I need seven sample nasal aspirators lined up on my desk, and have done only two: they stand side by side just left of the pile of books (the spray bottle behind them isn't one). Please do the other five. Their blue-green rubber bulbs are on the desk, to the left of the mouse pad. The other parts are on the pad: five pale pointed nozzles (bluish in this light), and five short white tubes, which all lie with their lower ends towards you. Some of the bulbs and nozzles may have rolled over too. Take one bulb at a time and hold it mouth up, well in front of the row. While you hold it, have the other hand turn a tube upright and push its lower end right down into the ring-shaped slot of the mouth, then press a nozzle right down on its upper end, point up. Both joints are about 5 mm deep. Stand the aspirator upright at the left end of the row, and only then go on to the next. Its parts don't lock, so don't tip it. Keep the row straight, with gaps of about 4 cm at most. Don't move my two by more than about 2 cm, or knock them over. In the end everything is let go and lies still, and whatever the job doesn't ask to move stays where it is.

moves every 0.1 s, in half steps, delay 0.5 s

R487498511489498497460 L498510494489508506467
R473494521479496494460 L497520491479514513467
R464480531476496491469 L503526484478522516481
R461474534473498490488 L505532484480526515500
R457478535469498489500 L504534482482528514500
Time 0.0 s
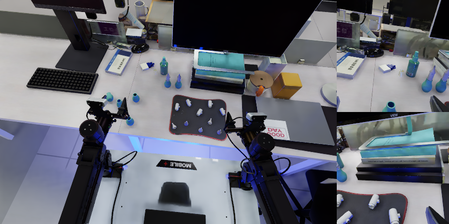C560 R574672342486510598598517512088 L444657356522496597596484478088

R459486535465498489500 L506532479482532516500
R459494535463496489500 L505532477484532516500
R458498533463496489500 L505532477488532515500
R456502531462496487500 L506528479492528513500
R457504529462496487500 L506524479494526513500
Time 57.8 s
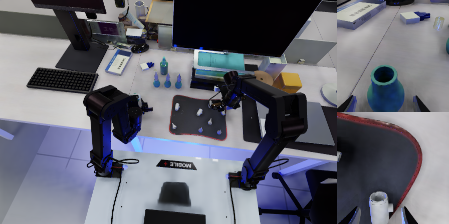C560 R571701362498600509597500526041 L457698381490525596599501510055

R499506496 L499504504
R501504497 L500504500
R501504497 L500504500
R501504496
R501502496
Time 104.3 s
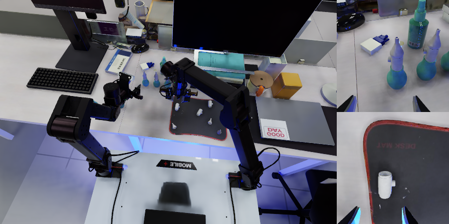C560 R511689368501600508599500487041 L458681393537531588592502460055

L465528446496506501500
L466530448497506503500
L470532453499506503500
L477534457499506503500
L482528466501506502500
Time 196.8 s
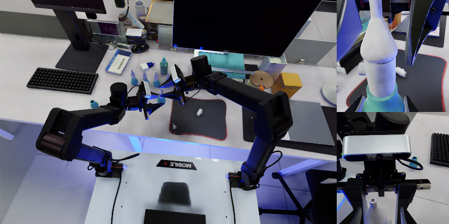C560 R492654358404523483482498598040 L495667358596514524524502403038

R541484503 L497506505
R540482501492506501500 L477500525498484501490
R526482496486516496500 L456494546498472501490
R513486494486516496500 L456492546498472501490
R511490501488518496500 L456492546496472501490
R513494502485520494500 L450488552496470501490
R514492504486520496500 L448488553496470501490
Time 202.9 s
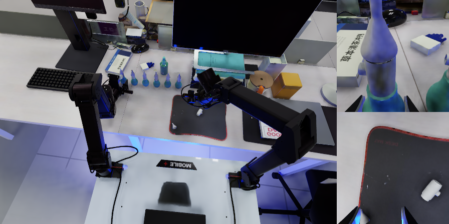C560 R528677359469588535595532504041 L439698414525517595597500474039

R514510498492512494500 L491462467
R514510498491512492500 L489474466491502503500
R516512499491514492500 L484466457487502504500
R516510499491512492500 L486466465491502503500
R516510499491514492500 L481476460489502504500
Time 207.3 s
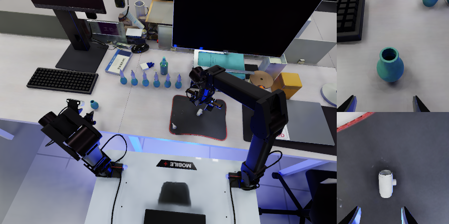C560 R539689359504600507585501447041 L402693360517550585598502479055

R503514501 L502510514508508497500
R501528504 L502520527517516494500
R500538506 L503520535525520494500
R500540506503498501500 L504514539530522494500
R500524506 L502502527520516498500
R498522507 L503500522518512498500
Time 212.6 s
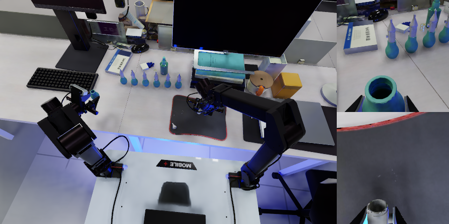C560 R539696360491594532595518474023 L416676372547526584587502451038

R477466506522478510490 L575478486501524497490
R474464504524478509490 L575484486501522497490
R472462505524478509490 L575492486499520498490
R472462505524478509490 L572492489499520498490
R472462503524478509490 L572494489500518500490
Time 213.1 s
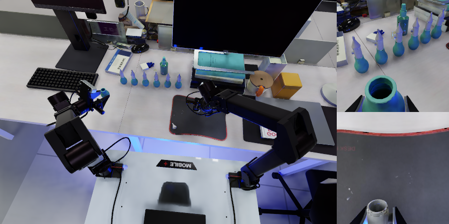C560 R537691360482588544597524492023 L431669369561526574577502436038

R472462503522478510490 L572498489500518500490
R472460503522478510490 L573498491500518500490
R472460503525478511490 L571500491500518500490
R469460502525478511490 L571500491500518500490
R469460502524478509490 L571502491502518499490
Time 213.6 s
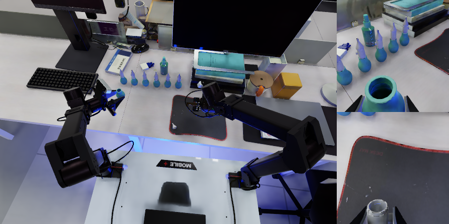C560 R533685360470579553595529512023 L450667366575525561563502422038

R469458502524478509490 L571502491502520499490
R468458500525476511490 L573500491502520499490
R468460500525476511490 L573498493502520499490
R464454499529474511490 L570492496504518499490
R460448499533470512490 L566490495504518499490
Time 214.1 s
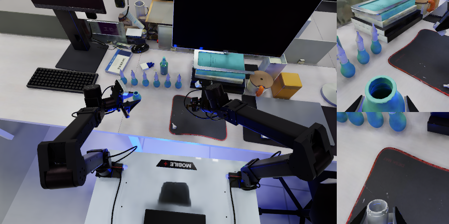C560 R528679360457568559590530531023 L469667362584526547549501413038

R455444498536468513490 L549488496504514499490
R454444496536468513490 L535490499502510499490
R456446495536468513490 L520492502502506499490
R456448495536466513490 L511492503
R456452495533466512490 L506492504
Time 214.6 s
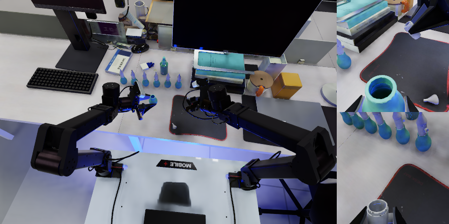C560 R523673360443555561581528551023 L487669359591526531532501405038

R458452493535466511490 L504492505
R460454492536468513490 L501494504
R458452493537468515490 L501494504
R460456492536468513490 L501494504
R461456492538466513490 L501494504
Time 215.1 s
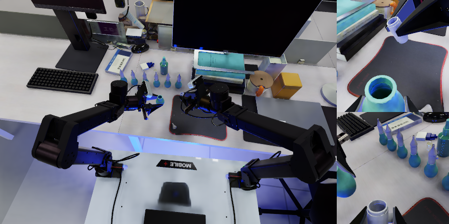C560 R514664360424535555563519575023 L493668358593526525526501403038

R463458489539466515490 L501494504
R463462489536468513490 L501494504
R465468489536468513490 L501496502
R468470487536468513490
R480476490527478510490
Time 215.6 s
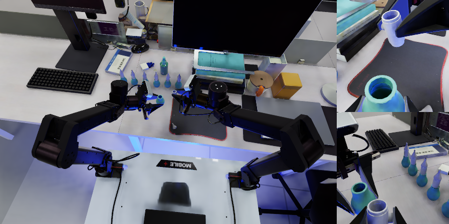C560 R505659360410517541542504591023 L493668358593526525526501403038

R482478489524480509490
R482482491524480509490
R482488491524480509490
R489486491517486507490
R489486491517488507490
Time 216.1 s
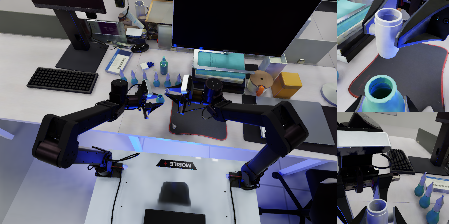C560 R497655359402502521520484597023 L494668358593525525526501403038

R487488492519486506490
R489492493515486506490
R491492492513488506490
R493490492513490506490
R496490495509494503490
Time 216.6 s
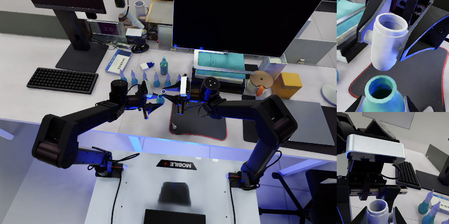C560 R494654358400495509509472596023 L494668358593525525526501403038

R496490495508496504490
R497492497505496503490
R497490497
R499490496
R499492496
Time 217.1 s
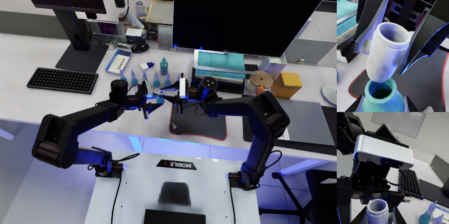C560 R492655357400492500503465594023 L494668358593525525526501403038

R499492496
R499492496
R499494496
R499494496
R499492496
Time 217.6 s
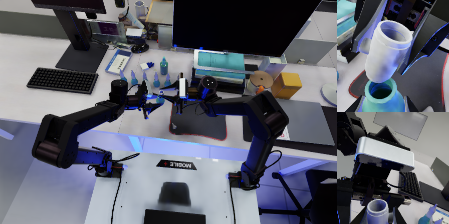C560 R491654357400492499502463593023 L494668358593525525526501403038

R499492496
R499492496
R499492496
R499494496
R494498496504498499490
R490502495505500496490
R490504495505500496490
R495502497
R498500501
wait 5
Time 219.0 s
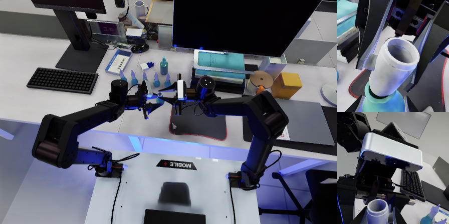C560 R490656356400494497500461592023 L494668358593525525526501403038

hold
hold
hold
R500504500
R500506500
R500506500
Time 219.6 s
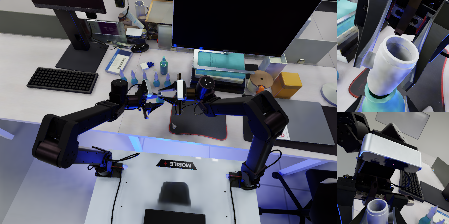C560 R490655356400493498501460592023 L494668358593525525526501403038

R500504500
R499504498
R501504496
R500504494
R499504492
R499506492
R499508492
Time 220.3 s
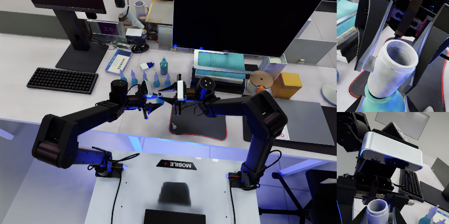C560 R490656356400493498501460592023 L494668358593525525526501403038

R501508496482496497490
R500508500468494498490
R501508502457492497490
R499508503454492496490
R499510504454494496490
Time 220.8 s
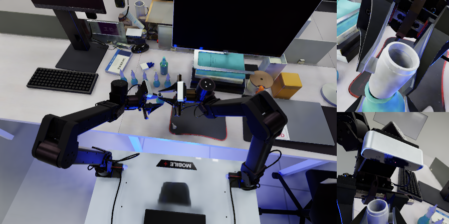C560 R490656356400493500503459591023 L494668358593525525526501403038

R499512504455494498490
R501512502470494497490
R500510500485496499490
R500508500493496498490
R501508502495496497490
